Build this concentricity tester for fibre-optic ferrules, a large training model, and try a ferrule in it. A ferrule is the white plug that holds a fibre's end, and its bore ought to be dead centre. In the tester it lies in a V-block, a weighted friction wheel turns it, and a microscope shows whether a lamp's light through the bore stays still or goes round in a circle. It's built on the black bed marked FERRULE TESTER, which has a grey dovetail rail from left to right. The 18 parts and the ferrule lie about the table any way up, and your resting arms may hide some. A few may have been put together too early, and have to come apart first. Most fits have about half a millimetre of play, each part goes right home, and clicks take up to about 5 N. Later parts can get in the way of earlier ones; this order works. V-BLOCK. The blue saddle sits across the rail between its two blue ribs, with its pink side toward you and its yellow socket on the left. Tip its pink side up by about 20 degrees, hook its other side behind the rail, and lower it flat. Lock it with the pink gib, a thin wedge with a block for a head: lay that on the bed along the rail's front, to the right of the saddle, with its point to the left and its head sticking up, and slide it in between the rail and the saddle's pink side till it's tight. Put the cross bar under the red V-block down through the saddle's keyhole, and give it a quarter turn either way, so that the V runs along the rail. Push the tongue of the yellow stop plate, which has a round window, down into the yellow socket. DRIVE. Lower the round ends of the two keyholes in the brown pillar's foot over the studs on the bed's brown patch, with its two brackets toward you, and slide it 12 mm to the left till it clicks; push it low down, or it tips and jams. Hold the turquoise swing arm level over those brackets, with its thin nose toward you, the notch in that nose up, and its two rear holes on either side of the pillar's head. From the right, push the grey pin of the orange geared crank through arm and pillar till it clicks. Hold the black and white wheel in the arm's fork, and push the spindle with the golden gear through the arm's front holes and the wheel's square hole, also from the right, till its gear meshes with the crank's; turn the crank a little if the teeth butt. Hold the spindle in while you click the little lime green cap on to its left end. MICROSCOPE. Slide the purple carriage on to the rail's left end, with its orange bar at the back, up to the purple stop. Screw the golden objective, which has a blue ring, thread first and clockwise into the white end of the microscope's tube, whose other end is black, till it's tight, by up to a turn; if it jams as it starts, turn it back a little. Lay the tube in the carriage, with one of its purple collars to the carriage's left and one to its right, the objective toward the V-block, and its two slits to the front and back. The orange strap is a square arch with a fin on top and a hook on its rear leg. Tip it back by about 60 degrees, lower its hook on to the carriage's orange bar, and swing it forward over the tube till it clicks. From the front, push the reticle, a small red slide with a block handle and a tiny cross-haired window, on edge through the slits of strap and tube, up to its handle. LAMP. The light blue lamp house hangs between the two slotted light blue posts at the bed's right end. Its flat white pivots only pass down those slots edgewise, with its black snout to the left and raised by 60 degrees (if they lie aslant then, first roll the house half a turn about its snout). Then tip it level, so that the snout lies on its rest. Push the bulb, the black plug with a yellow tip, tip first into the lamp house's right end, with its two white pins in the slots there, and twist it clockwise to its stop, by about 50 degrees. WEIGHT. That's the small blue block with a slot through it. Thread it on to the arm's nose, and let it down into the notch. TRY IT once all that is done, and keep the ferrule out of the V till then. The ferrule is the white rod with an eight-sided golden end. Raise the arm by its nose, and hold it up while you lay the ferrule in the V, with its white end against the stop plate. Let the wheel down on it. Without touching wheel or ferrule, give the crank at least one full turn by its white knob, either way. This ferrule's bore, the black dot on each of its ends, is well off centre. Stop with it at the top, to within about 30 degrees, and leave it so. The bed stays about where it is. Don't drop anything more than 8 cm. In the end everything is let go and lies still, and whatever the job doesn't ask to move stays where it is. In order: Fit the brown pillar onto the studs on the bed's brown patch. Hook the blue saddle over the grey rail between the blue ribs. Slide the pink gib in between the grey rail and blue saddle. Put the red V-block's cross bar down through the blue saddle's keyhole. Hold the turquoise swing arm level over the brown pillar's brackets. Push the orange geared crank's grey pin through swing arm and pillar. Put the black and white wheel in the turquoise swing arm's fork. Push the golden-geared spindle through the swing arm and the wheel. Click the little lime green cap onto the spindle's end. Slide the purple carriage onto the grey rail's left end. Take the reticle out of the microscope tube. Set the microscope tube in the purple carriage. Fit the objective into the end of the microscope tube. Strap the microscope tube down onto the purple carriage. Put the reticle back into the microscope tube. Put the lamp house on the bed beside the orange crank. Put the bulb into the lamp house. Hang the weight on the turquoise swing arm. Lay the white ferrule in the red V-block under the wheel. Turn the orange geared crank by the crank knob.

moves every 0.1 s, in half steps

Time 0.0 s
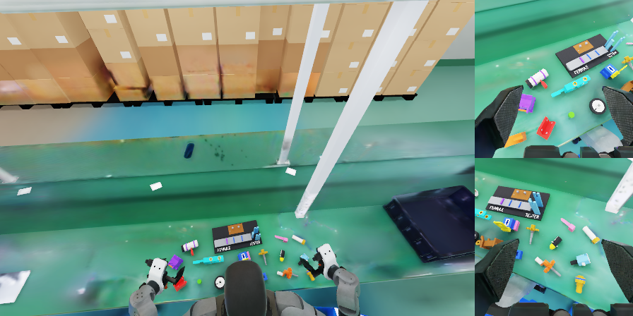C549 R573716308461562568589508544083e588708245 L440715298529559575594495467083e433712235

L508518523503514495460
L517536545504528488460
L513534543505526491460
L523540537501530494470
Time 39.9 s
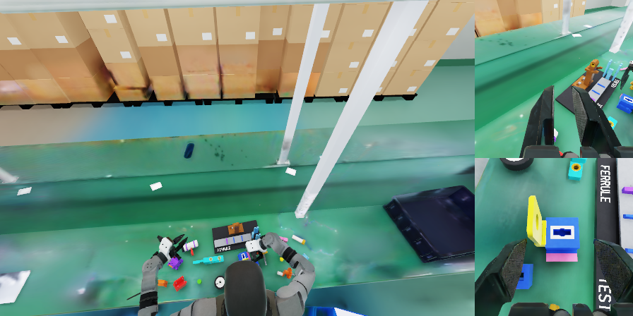C549 R511773319433572479471500596067e569729294 L442727328558523578581499441017e429715248

R481526490
R483522489
R490516490
R490514490
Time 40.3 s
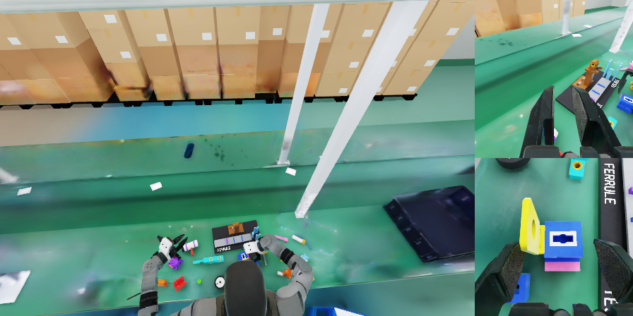C549 R508776319433572480471500596067e568730294 L442727328558523578581499441017e429715248

R490514490
R488514489
R490514490
R490514490
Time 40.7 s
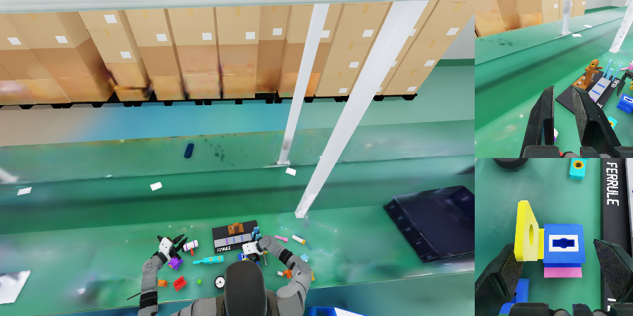C549 R507778318433572480471500596067e567731294 L442727328558523578581499441017e429715248

R490512490
R493508492497498501460
R495506493498498499460
R498504492498498499460
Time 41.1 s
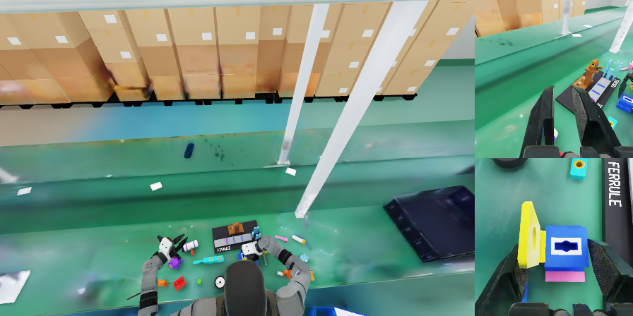C549 R506778318433572480471500596053e566732294 L442727328558523578581499441017e429715248

R498504492498498499460
R498504492498498499460
R497504494498498499460
R497504494
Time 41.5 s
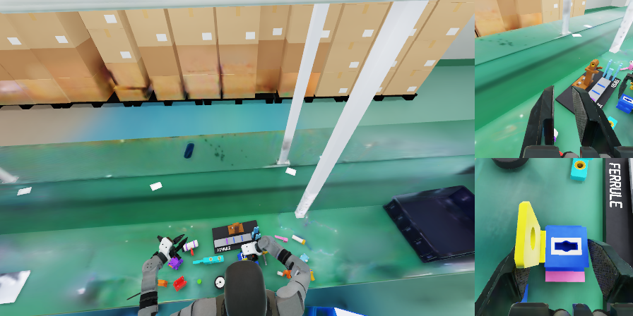C549 R506778318433572480470500596053e566732294 L442727328558523578581499441017e429715248

R498504495
R500504496
R502504496
R502504496
R502504496
R502504496
R502504496
R500486500
R499470502
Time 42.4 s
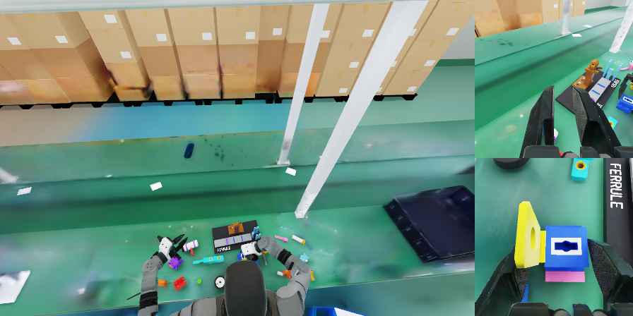C549 R506778318434573480470500596053e566731294 L442727328558523578581499441017e429715248

R496450507499506502490
R491434513500510504490
R483432527497526505490
R477436538495538504490
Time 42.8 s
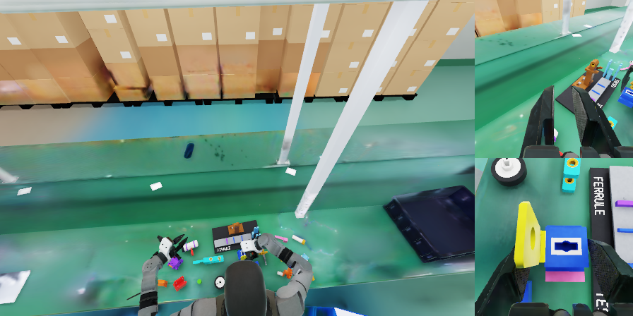C549 R505770320433573484479502598053e567729295 L442727328558523578581499441017e429715248

R475444541495546504490
R476448537495548504490
R478454529496548503490
R480458525497548501490
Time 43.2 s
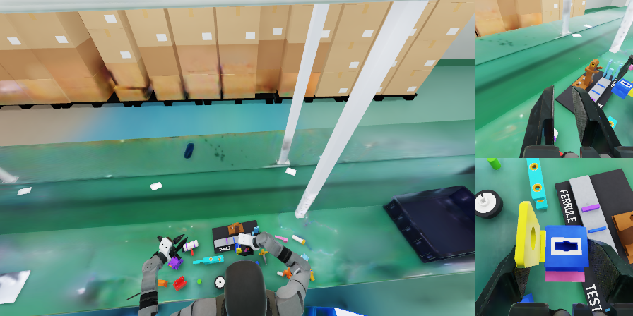C549 R501763326431572502507504600053e565730296 L442727328558523578581499441017e429715248

R482464517497548501490
R482470513499548502490
R483476507498548504490
R483478502500548504490
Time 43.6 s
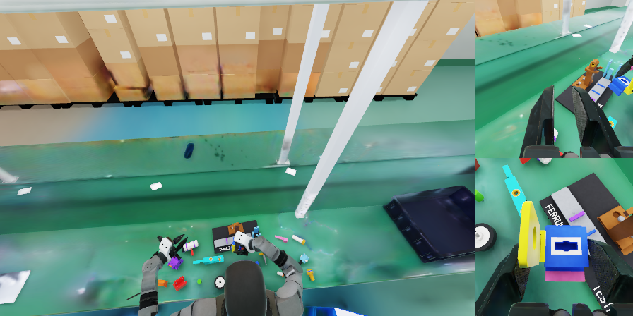C549 R496759327433572520534506594053e558735295 L442727328558523578581499441017e429715248

R486484501497548505490
R487490502494548506490
R487500500487544507490
R481506492482540508490
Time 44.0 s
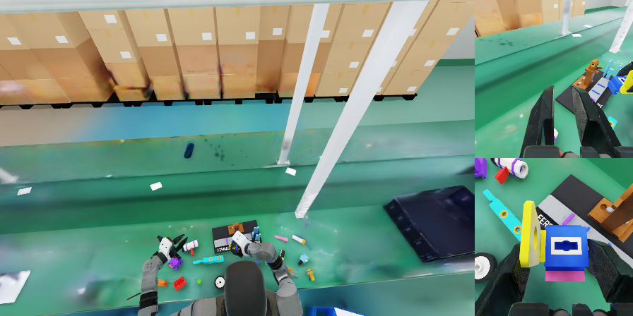C549 R494758328440571537560509579053e548741291 L442727328558523578581499441017e429715248

R481514492478540507490
R487520495478540504490
R493526501477538497490
R494530506477538492490
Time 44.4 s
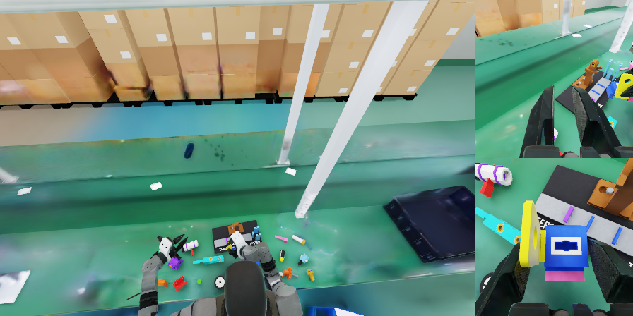C549 R492762328450576542578518560053e540744287 L442727328558523578581499441017e429715248

R500528513479536484490
R505524521483536482490e480488512
R510512528487534477490e490482527
R514506533489534474490
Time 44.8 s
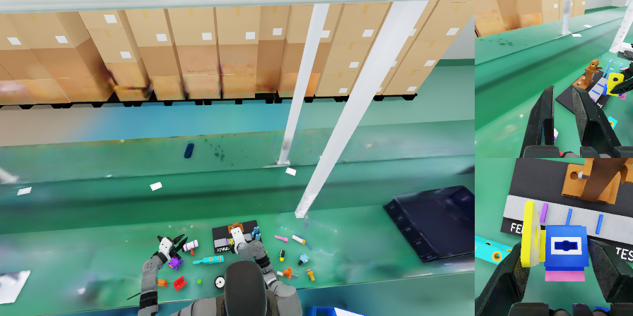C549 R495765334472585545592511538053e534742289 L442727328558523578581499441017e429715248

R508492527491530479490
R513490530494528481490
R511488517496518486490
R507490513497512489490e569456566
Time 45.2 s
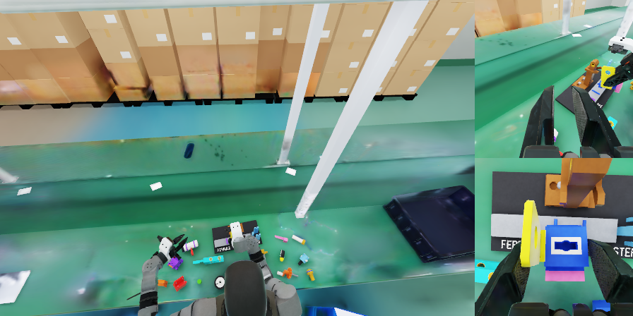C549 R497763338487588546597502524053e528738291 L442727328558523578581499441017e429715248

R514496508496510486490e600454581
R500500500500500500490
R500500500500500500490
R507502504
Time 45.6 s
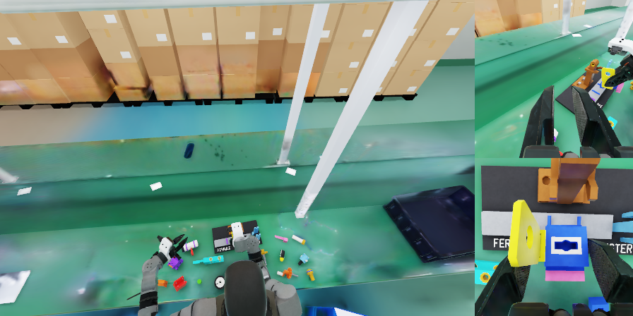C549 R500765339490589544598500522053e525738290 L442727328558523578581499441017e429715248

R505500503
R496498500
R492496498
R490494497
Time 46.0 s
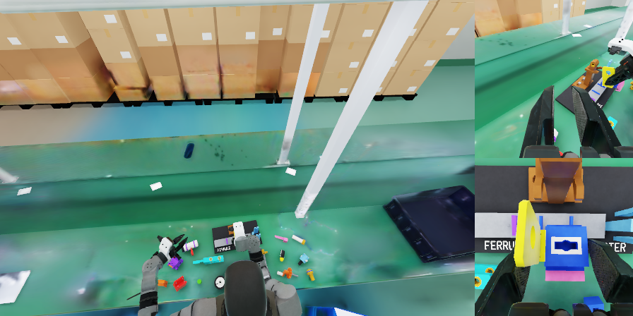C549 R501766339492590544598499520053e526738290 L442727328558523578581499441017e429715248

R490494497
R492496498
R496496503
hold
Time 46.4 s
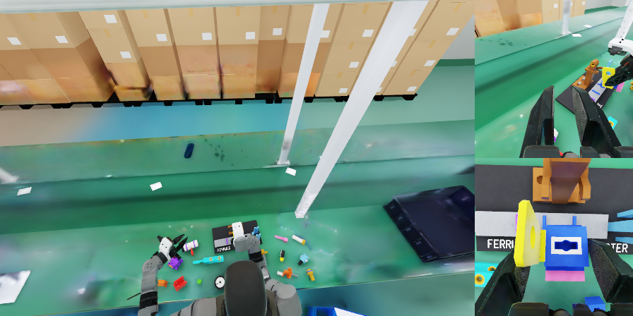C549 R500765339491589544598499522053e526738290 L442727328558523578581499441017e429715248

hold
hold
R500506504504502500490
R500512509508502502490
R501510507508502502490
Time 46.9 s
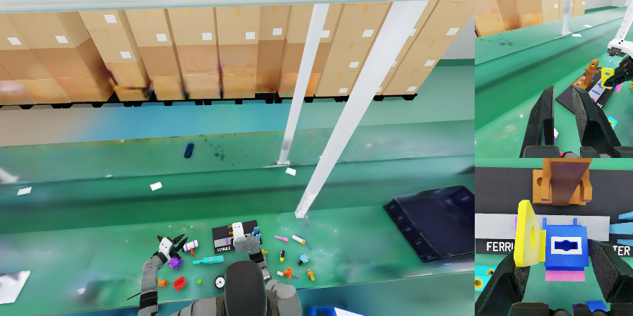C549 R501766340491588547598499521053e527739290 L442727328558523578581499441017e429715248

R498508508510502503490
R493508505509500505490
R496510507510502503490
R494508508509502505490
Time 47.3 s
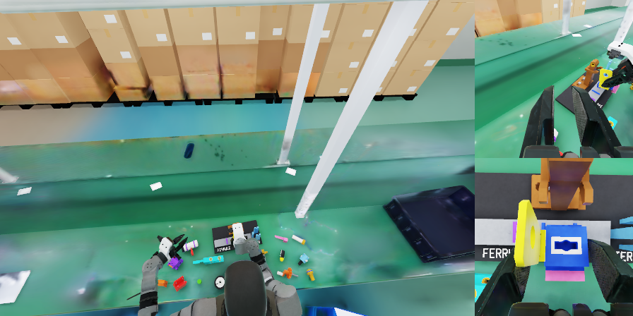C549 R500768341489585551598500521053e530740289 L442727328558523578581499441017e429715248

R495508509509502505490
R497510510509502505490
R499508506505502503490
R498504504
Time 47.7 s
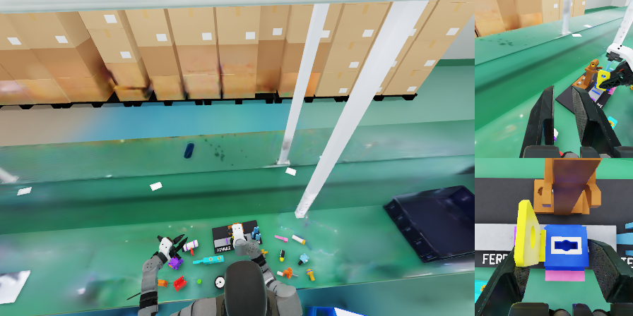C549 R499769342488583555598501521053e532741288 L442727328558523578581499441017e429715248

hold
hold
hold
R500502504496502498490
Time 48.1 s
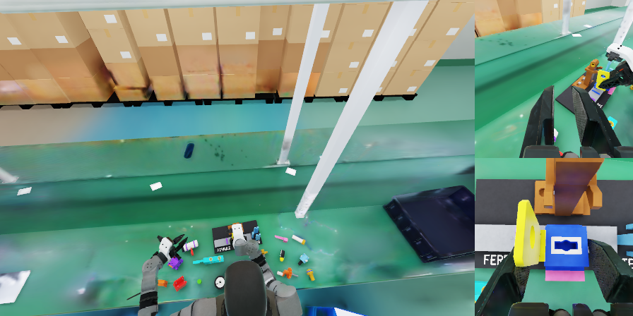C549 R499769342488583555598501521053e532741289 L442727328558523578581499441017e429715248

R499504511493500496490
R499506515490500497490
R499508515488500496490
R501510514487502495490
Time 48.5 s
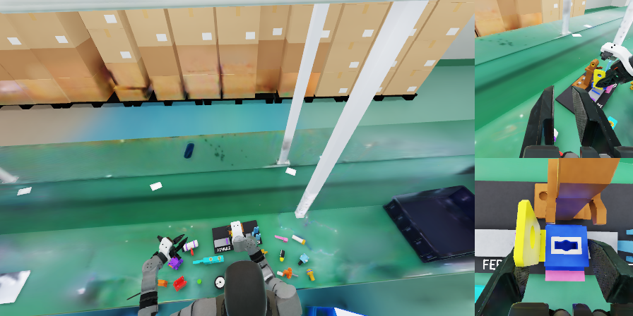C549 R498770344490585551598499521053e531738292 L442727328558523578581499441017e429715248

R501510514487502495490
R501514514488502498490
R501514512489502499490
R503512511492502498490
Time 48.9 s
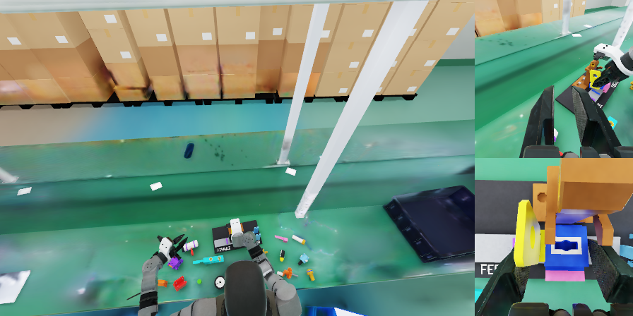C549 R497772346491589545598499521053e530735296 L442727328558523578581499441017e429715248

R503512506
R503512504
R503510504
R504512502
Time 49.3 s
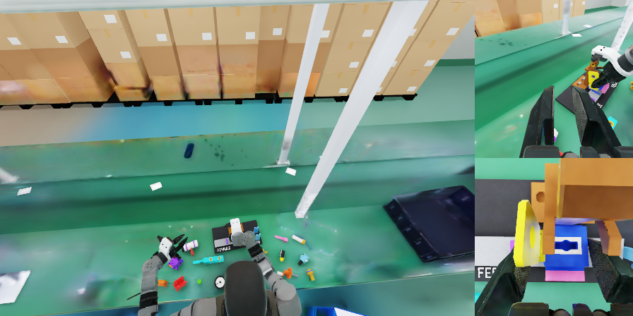C549 R498774347491589544598499521053e530734297 L442727328558523578581499441017e429715248

R503510499
R503506499
hold
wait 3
R502502496
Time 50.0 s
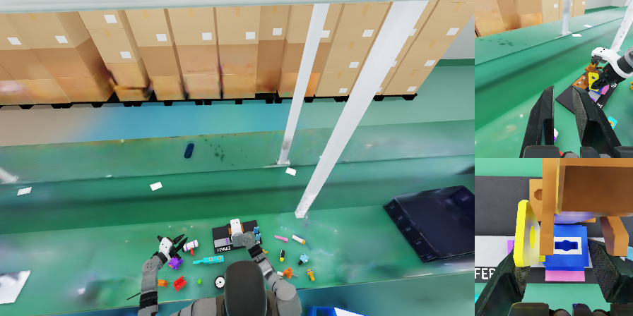C549 R498775347492590544598499521053e530734297 L442727328558523578581499441017e429715248

R502506492
R503506490498500499490
R502508488
R500510487500498500490
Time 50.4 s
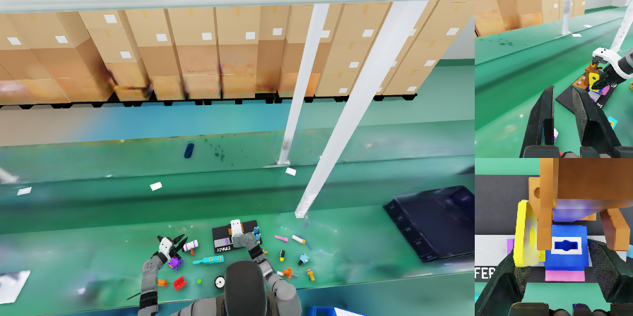C549 R498775346491589545598500520053e531736295 L442727328558523578581499441017e429715248

R502510488504498500490
R502508488512498502490
R503510486520498501490
R503510486526498503490
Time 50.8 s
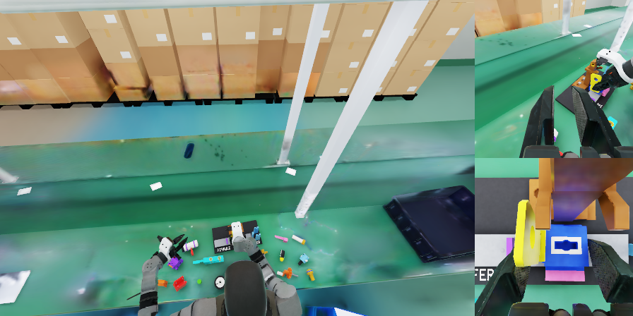C549 R498775345490584554598500519053e533740291 L442727328558523578581499441017e429715248

R505510487528498504490
R505510487528498504490
R504510488528498504490
R501510489516498500490
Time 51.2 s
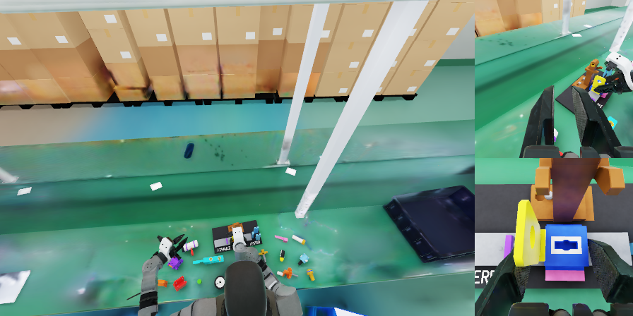C549 R499776344487573567598500519053e537744285 L442727328558523578581499441017e429715248

R502510492505498498490
R502510492
R502512492
R502512492
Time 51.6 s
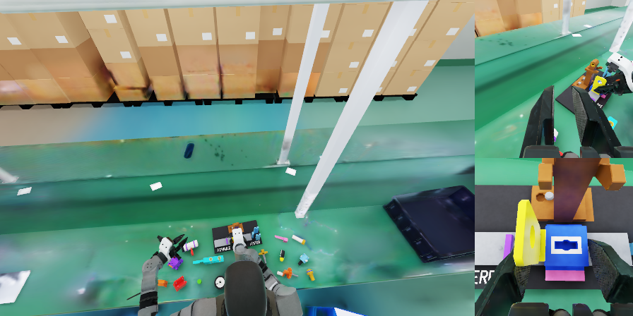C549 R498776344487571569598499520053e538745284 L442727328558523578581499441017e429715248

R502512492
R504512493
R502510492
R502506496498500499490
R500500500500500500490
R500500500500500500514
